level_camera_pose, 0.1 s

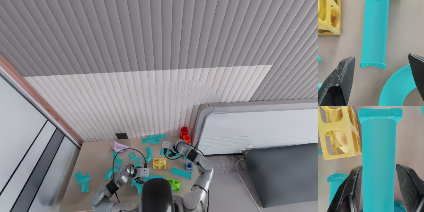R 42 934 385, -41 91 8, 21 1 98, 38. L -124 976 245, 53 85 -1, -5 2 -100, 59. Camera 1051, -2 75 66, 100 3 0
R510733346459591508521501598038 L469744311553585499495502400059

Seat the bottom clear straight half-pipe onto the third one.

R509729344455589509521501598000 L468743311557582501497502400060
